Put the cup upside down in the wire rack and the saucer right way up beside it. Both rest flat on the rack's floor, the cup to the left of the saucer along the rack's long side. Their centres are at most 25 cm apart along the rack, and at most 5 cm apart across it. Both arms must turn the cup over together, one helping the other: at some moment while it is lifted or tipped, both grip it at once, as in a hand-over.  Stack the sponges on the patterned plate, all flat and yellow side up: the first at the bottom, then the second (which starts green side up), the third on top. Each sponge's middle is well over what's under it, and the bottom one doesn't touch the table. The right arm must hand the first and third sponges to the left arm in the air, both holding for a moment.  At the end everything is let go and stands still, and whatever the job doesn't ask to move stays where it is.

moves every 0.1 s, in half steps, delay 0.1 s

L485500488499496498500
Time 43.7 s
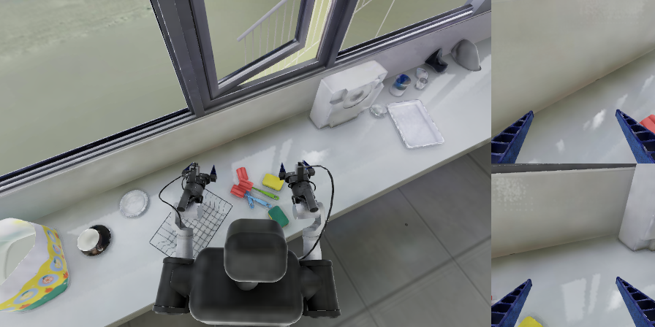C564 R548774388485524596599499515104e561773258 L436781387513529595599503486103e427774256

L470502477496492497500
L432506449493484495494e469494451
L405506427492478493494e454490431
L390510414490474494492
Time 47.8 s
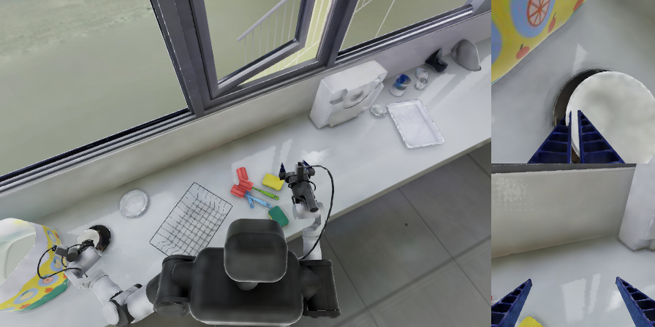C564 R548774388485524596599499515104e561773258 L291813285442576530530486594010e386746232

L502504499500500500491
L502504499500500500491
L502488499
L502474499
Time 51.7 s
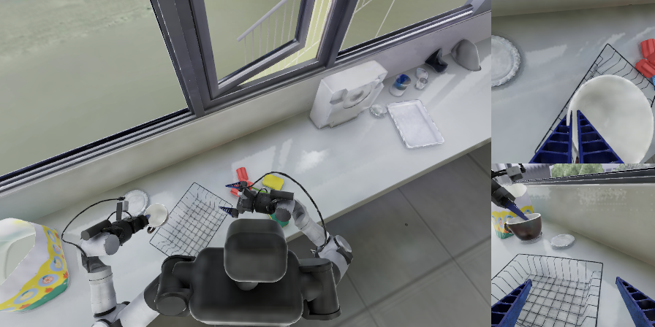C564 R460763335403517518519508598104e577760280 L386768319523577560595468504008e384734220

R393488438499458503500 L622462542504544494493
R422492456499470503500 L586474528502532495493
R451498473498482501500 L556484519501520497493
R479502490500492500500 L524494508501508497493
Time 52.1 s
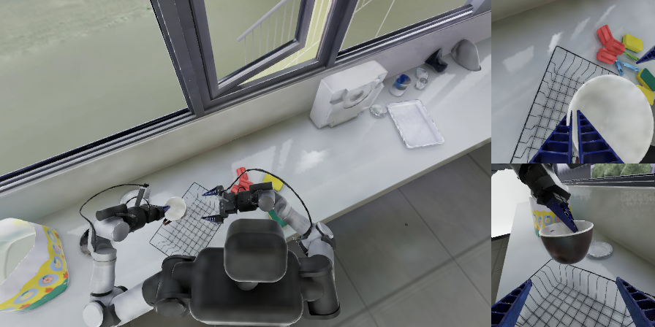C564 R441761324401515492493509599104e563759291 L407761326542575552591465478008e378732231

R494500496 L510498502
hold
hold
hold
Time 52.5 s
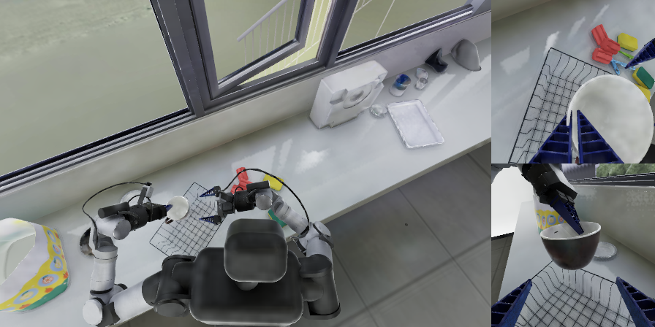C564 R439761323402515490491509599104e560759292 L409761326544574551590464475008e377731233

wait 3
R483500497503500501500
R466502495506500499500
R442506491511500499500
R426508490513500500500
R427510488509500500500e457484522
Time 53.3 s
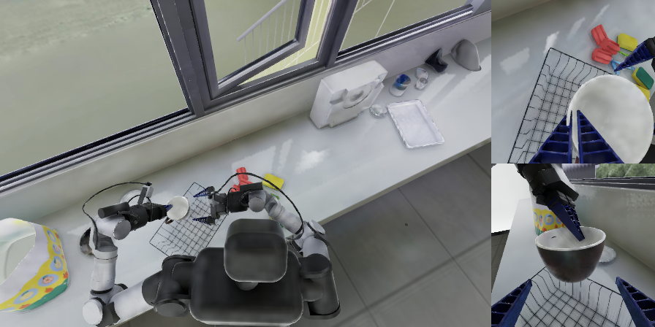C564 R430761322402515491491503600104e554759294 L410761326544574551590464475008e377732233

R433512491e464478527
R449512492502500499460
R461510493500498500460
R480506501500500500471
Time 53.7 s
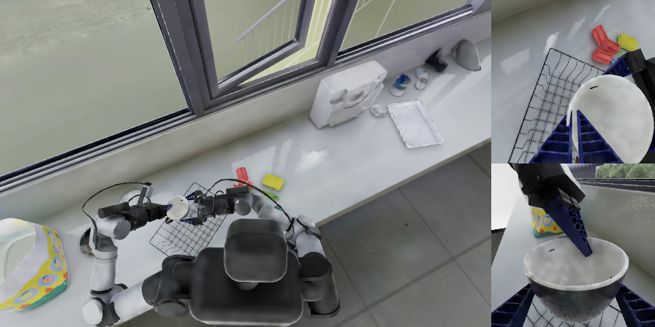C564 R418763320402515491491500600088e546756297 L409761327543574552590464476008e377732233

R492502502500502500474e501490511 L510498497
R496500502500502500474e505490511 L513498496
R498498501500500500474 L516498496
L515498495
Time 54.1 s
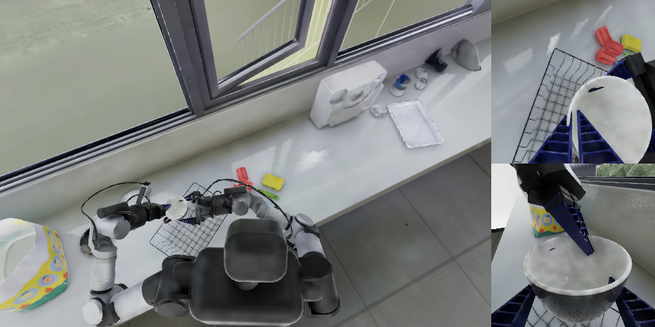C564 R416764320402516491491500600086e545755298 L407761327542574552591465477008e377731233

L515498495
L515496495499504498527
L513494494499504498527
L499482485500504500519
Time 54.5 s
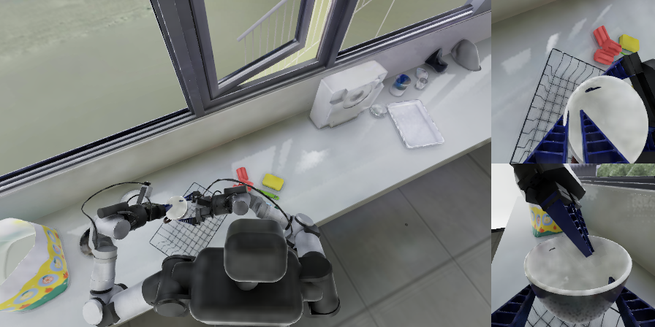C564 R416764320402516491491501600086e545755299 L409761327543574552590464476023e377731232

R498496501e511482517 L480470479
R498496501e513478522 L454466463499490498500
L434464448499480494500
R507504501493502499490 L412498446500462487500
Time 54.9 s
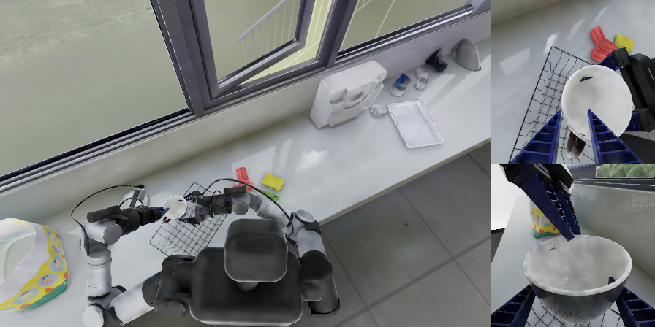C564 R416763320402516491490500600086e547752301 L402753319543573554590461480034e380733226

R512502505484504499490 L400534447501448479500
R525504510466510499490 L394554446501440475500
R536506513450514498490e537498502 L391558447501436475500
R547508517438516497490e545498500 L392562445500436473500
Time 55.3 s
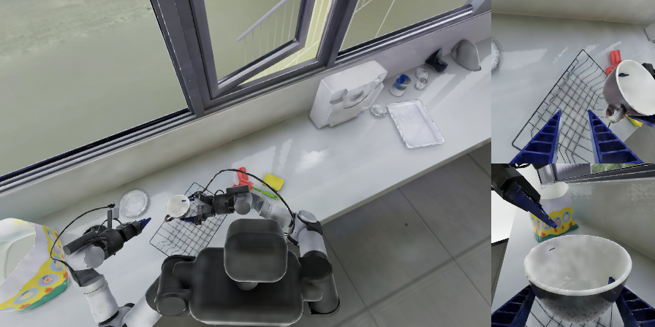C564 R421765322401515494498526597086e551753301 L381762309529565570583446516034e392740214

R550510515431516497490 L392562445500438473500
R551510517429518497490 L392560445500438473500
R552510519429518497490 L391560443501436475500
R551510517430518499490 L392562440501436475500
